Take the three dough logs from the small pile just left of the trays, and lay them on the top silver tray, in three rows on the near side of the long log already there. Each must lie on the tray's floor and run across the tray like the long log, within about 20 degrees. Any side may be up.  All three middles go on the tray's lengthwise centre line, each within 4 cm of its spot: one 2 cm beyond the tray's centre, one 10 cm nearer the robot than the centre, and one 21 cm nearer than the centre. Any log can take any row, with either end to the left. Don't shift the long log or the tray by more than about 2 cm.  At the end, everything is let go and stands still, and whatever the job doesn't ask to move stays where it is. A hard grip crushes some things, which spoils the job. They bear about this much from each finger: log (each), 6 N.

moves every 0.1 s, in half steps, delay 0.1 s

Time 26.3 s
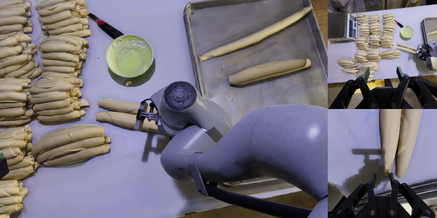C573 R511750308500600499519501598050e567600252 L415655275492587549599501514088e455613130

R487526517
R486524520
R482524525
R478524534
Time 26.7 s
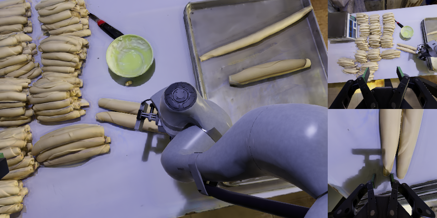C573 R511750308500600499519501598050e566600253 L415655275492587549599501514088e455613130

R478526541
R470526544
R466528545
R451528539
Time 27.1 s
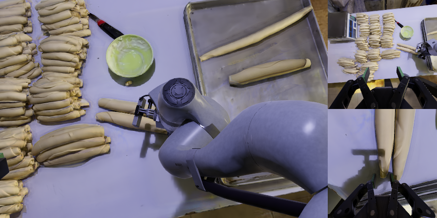C573 R508750312499600500520500598050e566601254 L415655275492587549599501514088e455613130

R438528532
R422528530
R409532529
R408534527
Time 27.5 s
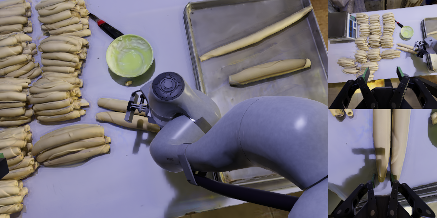C573 R502749315499600500520500598050e563603256 L415655275492587549599501514088e455613130

R413536526
R415534527
R416534528
R423532526
